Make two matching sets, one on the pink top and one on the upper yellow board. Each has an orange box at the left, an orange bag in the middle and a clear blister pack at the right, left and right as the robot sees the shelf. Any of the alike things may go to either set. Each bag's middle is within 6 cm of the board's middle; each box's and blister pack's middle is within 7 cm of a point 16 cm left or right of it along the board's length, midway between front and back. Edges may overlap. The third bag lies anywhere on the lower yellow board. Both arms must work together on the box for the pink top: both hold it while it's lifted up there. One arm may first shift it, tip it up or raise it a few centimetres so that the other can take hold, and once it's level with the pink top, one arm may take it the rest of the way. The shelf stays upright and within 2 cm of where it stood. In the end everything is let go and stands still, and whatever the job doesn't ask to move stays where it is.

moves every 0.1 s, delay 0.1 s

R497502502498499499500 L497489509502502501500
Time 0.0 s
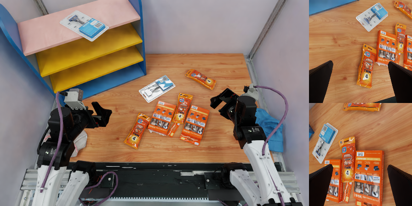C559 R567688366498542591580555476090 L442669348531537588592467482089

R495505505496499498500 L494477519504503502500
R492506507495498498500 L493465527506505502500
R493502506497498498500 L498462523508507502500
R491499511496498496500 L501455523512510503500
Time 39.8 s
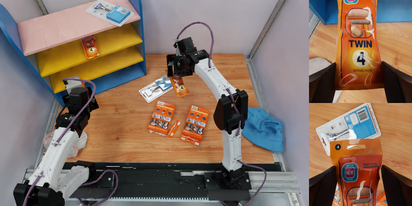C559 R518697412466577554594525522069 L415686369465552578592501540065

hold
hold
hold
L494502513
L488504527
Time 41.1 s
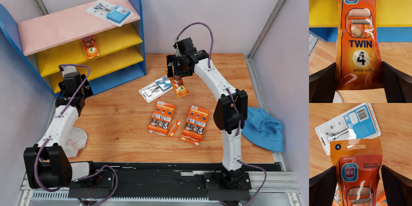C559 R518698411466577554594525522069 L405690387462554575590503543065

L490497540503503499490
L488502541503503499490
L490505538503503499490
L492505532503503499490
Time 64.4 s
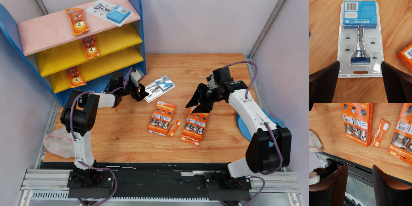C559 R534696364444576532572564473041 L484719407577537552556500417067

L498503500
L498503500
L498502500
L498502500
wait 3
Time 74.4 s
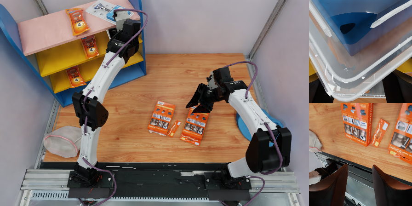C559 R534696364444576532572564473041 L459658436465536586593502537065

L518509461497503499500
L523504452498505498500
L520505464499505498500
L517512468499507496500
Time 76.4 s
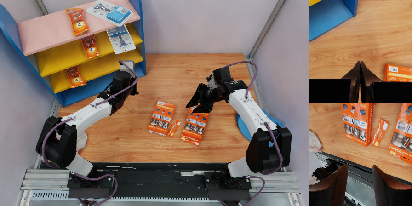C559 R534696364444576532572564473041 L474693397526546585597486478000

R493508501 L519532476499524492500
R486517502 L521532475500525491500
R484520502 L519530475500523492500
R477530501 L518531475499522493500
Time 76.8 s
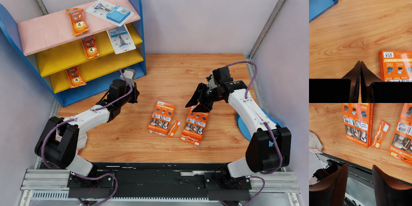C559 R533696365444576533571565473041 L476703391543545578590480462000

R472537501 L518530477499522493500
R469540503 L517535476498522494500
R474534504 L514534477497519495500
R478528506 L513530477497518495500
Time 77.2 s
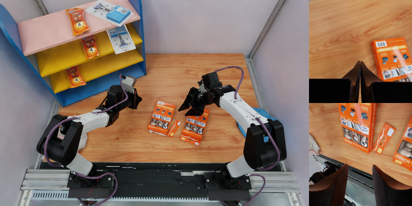C559 R526706365444577530572563473041 L479709386557542570582475448000

R482523506 L512524479498516495500
R482523504 L510523480498515496500
R484523501 L509523480497513497500
R487521500 L508522480496512497500
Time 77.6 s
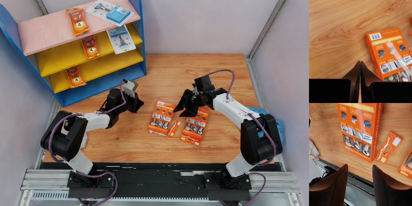C559 R520711367444576532572564473041 L481714384565540564575473440000

R489517499 L506521481496511497500
R490516499 L505521482496510498500
R491516497 L504521482496509498500
R491517496 L504521481496509498500
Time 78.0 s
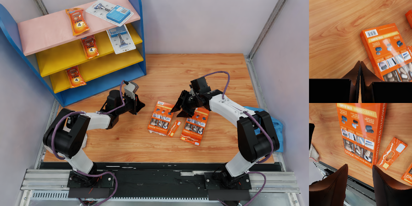C559 R518714368444576533571564473041 L483716382570539561571472436000

R492517495 L504521481495509498500
R493515495 L503519482495508499500
R495512495 L502517484495507499500
R497510495 L501515485496506499500
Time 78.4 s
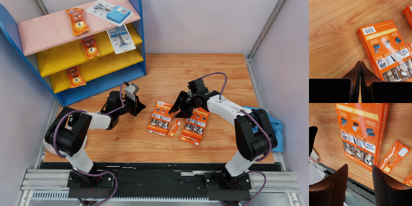C559 R516716368444576533571565473041 L483717381572538558569471434000

R498510494 L501515485495505499500
R498510494 L501516485495505500500
R498510494 L501517484495505500500
R498508494 L501515486495505500500
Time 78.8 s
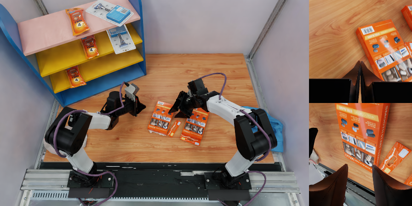C559 R516717368444576533571565473041 L484718380573538557568470433000

R498505496 L501510491497503500500
R499502499 L501502497
hold
hold
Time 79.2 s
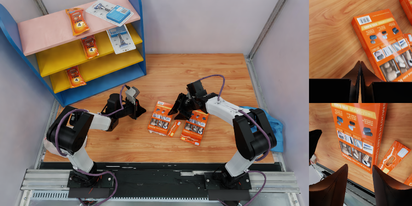C559 R515719367444577532572564473041 L484721377575540553566468432000

hold
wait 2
R500515500 L506512501
R500530501499499500500 L514525502
R500529501 L513524501
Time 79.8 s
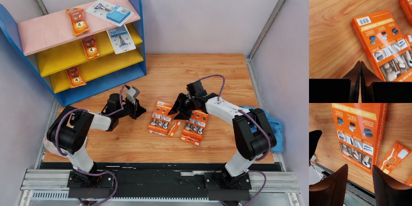C559 R515720367444576533572564473041 L484722378575539553565468431000

R498525503 L513521500
R496515507503499501500 L513509503502498499500
R494507509504499502500 L513502505503498498500
R494505506503499501500 L511504503501498498500
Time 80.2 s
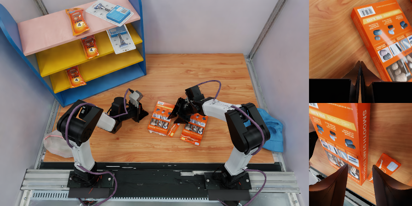C559 R515729367445578530573562471041 L487730377575541552565469431000

R493501505 L511500502500497498500
R491498505 L512500501500497499500
R488498506 L515500499
R484497508 L518500498
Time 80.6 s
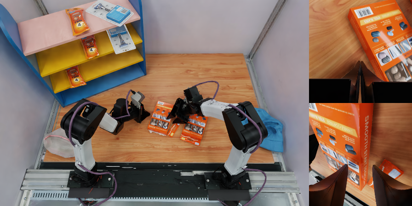C559 R513731367445578530573563472041 L489731377575540552565470430000

R483494511 L517501498499497499500
R482491514503501502500 L516500499498497499500
R487489514 L512501501498497499500
R488488513502501501500 L511501500497498499500
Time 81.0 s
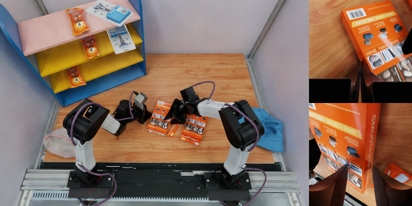C559 R511732367445578529574562472041 L492731376575539554566471430000

R488483512 L511501498497500499500
R488479512502500499500 L510501498497501498500
R486471512502500499500 L509501497497501498500
R484465513502500498500 L508501498496501498500
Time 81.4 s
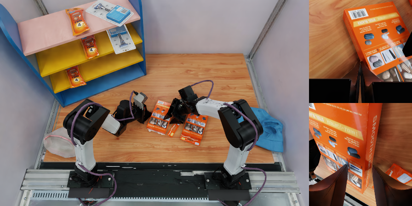C559 R510732367449581528575559470041 L492731377573539556568472432000

R479458515502499498500 L505501498496501498500
R475454516502500498500 L503501498496502498500
R470453517502500498500 L501501498496503498500
R468456516501500497500 L500501496496504498500
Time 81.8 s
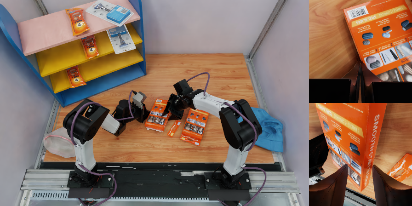C559 R506724369454584527579553470041 L490731379571539558569472434000

R466463515499500496500 L501501494494504497500
R466467515499501495500 L502501493492504496500
R474476511499501497500 L506501490492506495500
R476482509499501497500 L508501488492506495500
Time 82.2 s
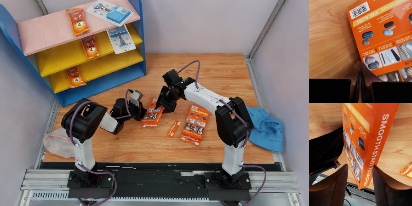C559 R498715374459587526583548471041 L486731381569539560572471436000

R478486508499502498500 L510502487492506495500
R477487509499501498500 L510501488491505495500
R479489508 L510501488491505495500
R483493506500501498500 L510501488492505495500
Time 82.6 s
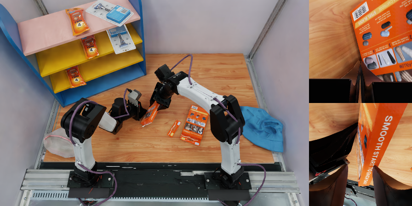C559 R491711376461589524584545470041 L485731381570539560571469437000

R490497504499502497500 L510502488492505495500
R493500503499502495500 L510502489492504495500
R495501502498501495500 L509501490492503495500
R496502501498501494500 L508502491493503496500
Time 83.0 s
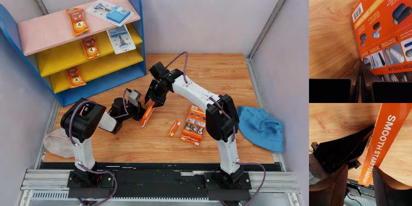C559 R486709378460588526583547470041 L486731381572539558570466437000

R497502500497501494500 L507502492493502496500
R501502498497501494500 L506502494494502497500
R504502497497501494500 L504502496496501499500
R506502497498501495500 L503501498
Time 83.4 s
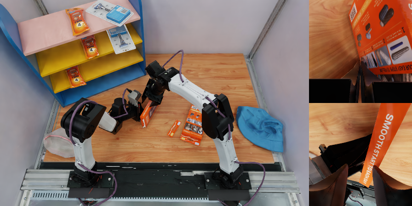C559 R483709379461589525584545470041 L487731379574539555567461437000

R506501497498501496500 L502501500
R506501497499501496500
R506501497499501496500
R505501498499500496500
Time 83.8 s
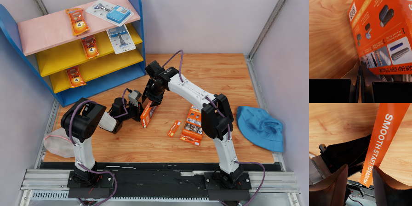C559 R483709379463589525584544469041 L487731379575539554567459438000

R504501498499500497500
R503501499
L498501501
L498501501
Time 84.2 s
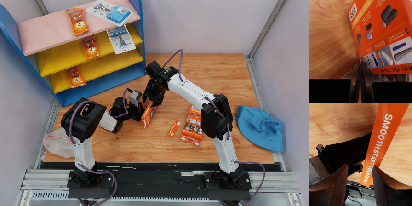C559 R484709378465591524585541468041 L488731378575540553566459437000

L498501501
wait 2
L489493500503497502500
L480485499505494505500
L471480488509491508500
L464475480513488509500
L471479486512490507500
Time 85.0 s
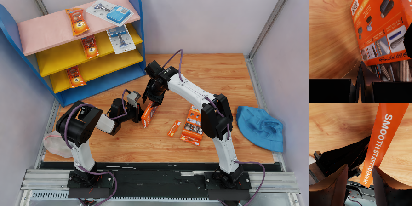C559 R484709378465591524585541468041 L484729375571542556570463439000

L475483483513490507500
L476486480513489508500
L476489475512489508500
L480483476515488508500
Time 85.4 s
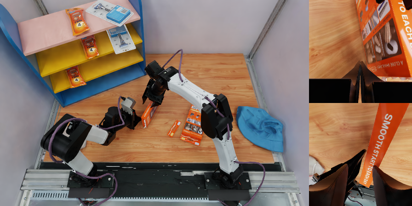C559 R484709378465591524585541468041 L477726366564542564577474442000

L483482480515487508500
L484490484511488507500
L488492487510488507500
L491495491509487506500
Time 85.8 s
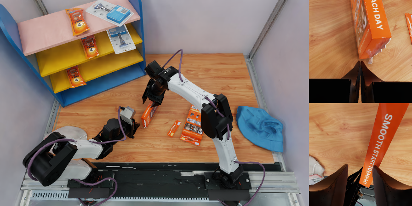C559 R484709378465591524585541468041 L476721357558538572581485443000

L495498488508488506500
L491497495506489504500
L490495501506488502540
L491494502505489501540
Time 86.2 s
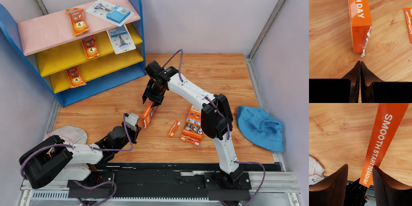C559 R484709378465591524586541468041 L478721352552538576584494445003

L496494499505491500540
L497494498504492499527
L497493500505491498523
L497493500504492498513
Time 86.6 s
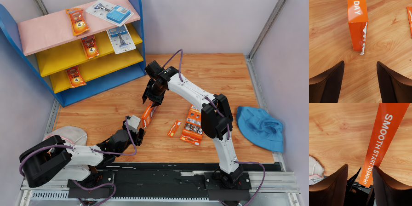C559 R485709378465591524586541469041 L479721350549537579585499448058

L498493500504492498500
L497492503504492497500
L496493505503493497500
L495493507502493496500
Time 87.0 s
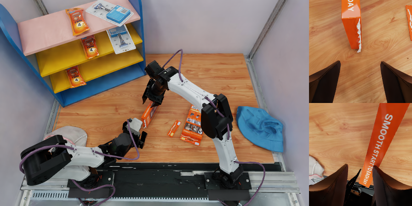C559 R485709378465591524586541469041 L480721348546536581586502449064

L496492507502494495500
L497492506502495495500
L497492506502495496500
L498492505502496496500
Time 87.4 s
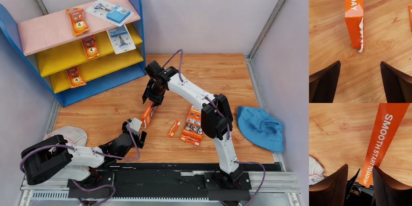C559 R485709378465591524586541469041 L479721348545536582587502451064

L499493505502497496500
L500493504502498496500
L501494503502499497500
L501497501
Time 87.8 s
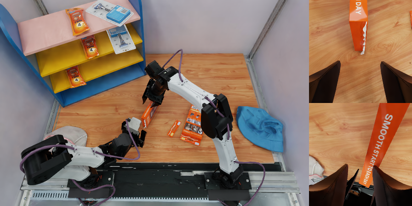C559 R485709378465591524586541469041 L479720349543534583589500454064

hold
hold
L499502499
L499503499
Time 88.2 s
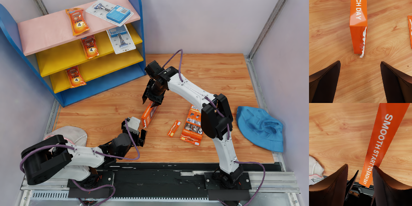C559 R485709378465591524586541469041 L479718349544532584589499454064

L498503499
L498503499
L499503499
L499503498
L499503498
L504505511
L509507523499500501500
L516508533
L526497537501502497500
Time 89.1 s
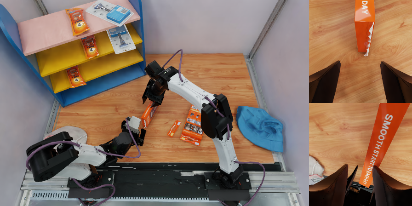C559 R484709378465591524586541469041 L477723352540537584590502457064

L531485532504504493500
L529483526505505493500
L521485517504505495500
L516488511503504496500
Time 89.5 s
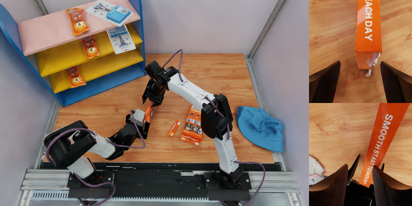C559 R484709378465591524586541469041 L482725360540537584590500457064

L513488508503504497500
L512488507503503497500
L512489507503503497460
L511489507503502497460
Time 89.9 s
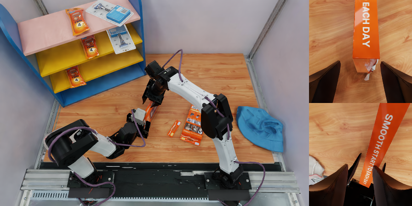C559 R484709378465591524586541469041 L483724361541537583590500456059

L510490506503502498460
L505494503502501499474
L502497501501500500478
L502497502501500499480
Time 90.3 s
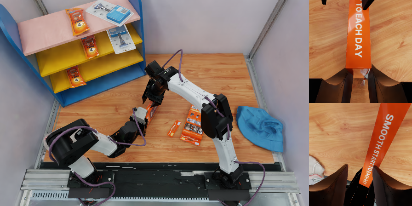C559 R484709378465590524585542469041 L485722362544534583589499454021

L502497502501500499481
L502497502501500499481
R501498499 L502497501
R501495498 L501497501
R507481497 L501497501
R512467495 L501497501
R513464495 L501497501
R520456494 L500498501
R527449497503500503500
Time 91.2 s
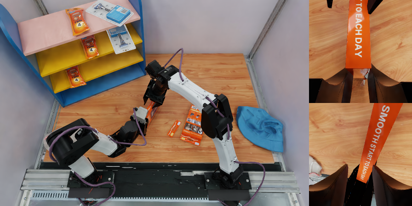C559 R487708376468593520587537467041 L486722362545534583588499453020

R530441500505500505500 L497502500
R532437500507499506500 L496499499
R533441498506498506500 L496495498
R529449496506498506500 L496493497
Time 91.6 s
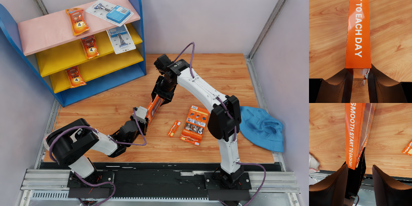C559 R496701375470593520587535465041 L486721363545532583588498453020

R523458497505498505500 L492481496499498503490
R518463497505498505500 L489473494498497506490
R509472497504497505500 L483469494498496511490
R502477499504497505500 L476472494497494516490
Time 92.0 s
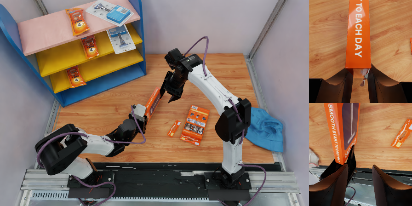C559 R506691374470593521587536466041 L485712363543530585589498455020

R498479501505498505500 L467485492495492524490
R497479502505498505500 L460496490493491531490
R496478502505499505500 L456498489493490534490
R496478502505499505500 L454496489493490535490
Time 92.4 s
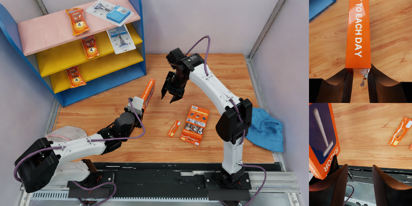C559 R507691373470593520587536466041 L479700364533532589592509463020

R496479503506499505500 L452492490494489536490
R497480504506499505500 L451489490495489536490
R498486504504500503500 L450487489495489536490
R498494505502500502500 L450485489495489535490
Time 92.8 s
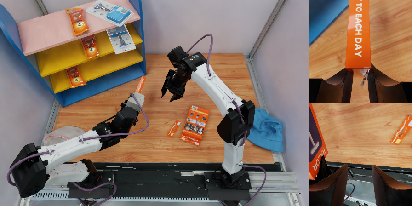C559 R507686373466591523586540469041 L470693364514540591591532472021

R498502504 L449482489496489535490
R499507502 L449480490496488535490
R500507501 L448479490496488535490
R500507501 L448478490497487535490
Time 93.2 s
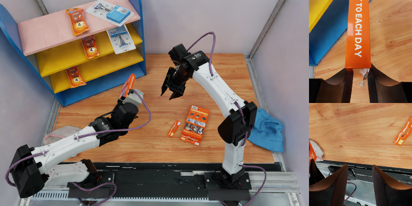C559 R506684374464590525585542470041 L460686364494542591582553480021

R500507501 L448478491496487535490
R499507501 L448478491496487536490
R499507501 L447476491496487536490
R499507501 L448473491496487536490
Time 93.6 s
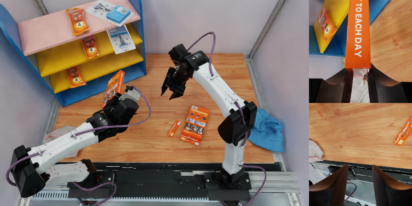C559 R506684374464590525585542469041 L450678364476538589569572488021

R499506501 L449471491496487536490
R500504500 L450469491496486536490
L451468491497486536490
L452467491496486536490
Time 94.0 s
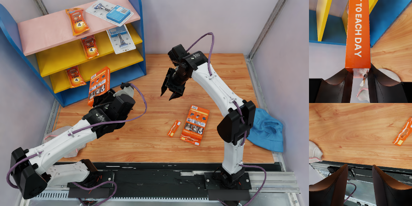C559 R506685374465591524586541469041 L438671364457529585549587495021

L456467491497487534490
L461471490498489530490
L467478490497490527490
L478487492496493521490
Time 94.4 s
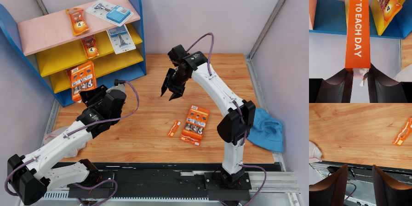C559 R506686374465591523586541469041 L427662364443516580526596500020

L483489494495493518490
L486493495495494516490
L486496495495494515490
L487498495495495513490
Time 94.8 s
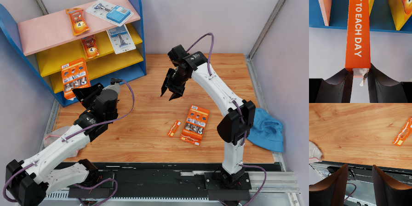C559 R506686374465591523586541469041 L423658364438508578515599502021

L489497495495496511490
L490498496495497510490
L490500496495497510490
L491503497495497510490
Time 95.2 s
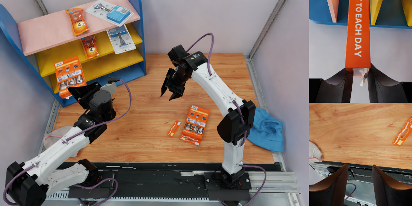C559 R506686374465591523586541469041 L419654363434502575506600503021

L494505497494498508490
L497506498494499507490
L499508499494500505490
L499509499495500505490
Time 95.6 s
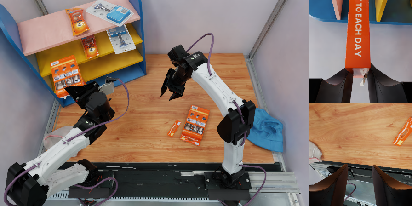C559 R506686374465591523586541469041 L417653363432499573502600503021

L499511499494500505490
L499511499494501505490
L500510500494501504490
L500507500496501503490
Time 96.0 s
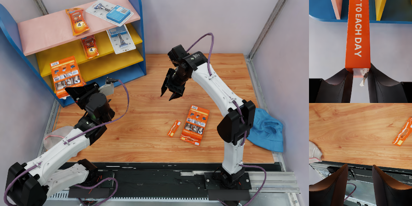C559 R506686374465591523586541469041 L417654362432499573500600501021

L501504501497501502490
L501503501
hold
hold
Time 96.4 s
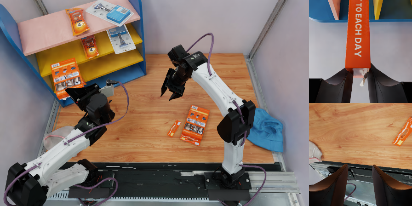C559 R506686374465591523586541469041 L417655362432500573498600498021

hold
hold
hold
L492501513
L484502526
